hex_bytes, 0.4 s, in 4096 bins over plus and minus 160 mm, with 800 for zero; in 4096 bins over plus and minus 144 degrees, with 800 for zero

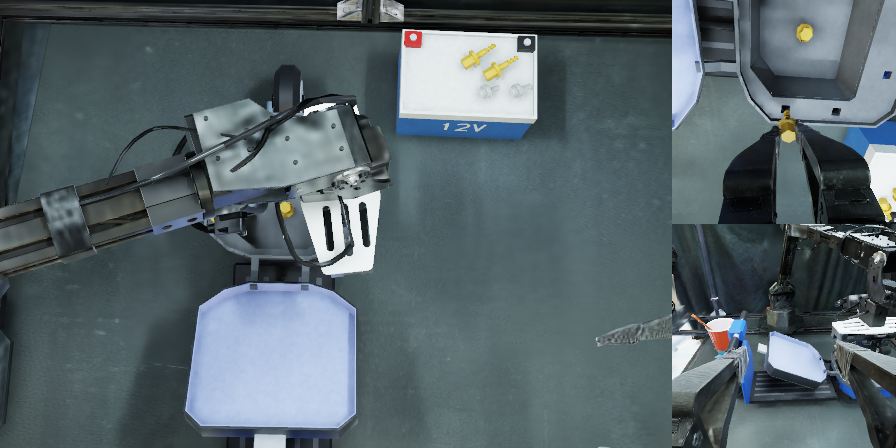R 188 576 -13, -100 -4 3, 3 -1 100, 69. L 7 758 160, 0 100 1, -11 -1 99, 11. Camera 883, -1 98 19, 100 1 0

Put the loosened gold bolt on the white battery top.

80080080080080080002871C9006CF7B37BC9F0FFF
